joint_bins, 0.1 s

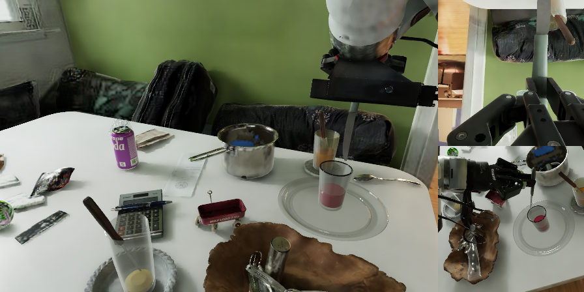R joints -42 -12 61 -141 -56 124 125, 492 -9 291, 31 -75 -58, 93 38 0, 19. Camera 229 557 428, 71 -56 -43, -63 -78 -3

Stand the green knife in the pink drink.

128 129 128 128 127 127 128 1
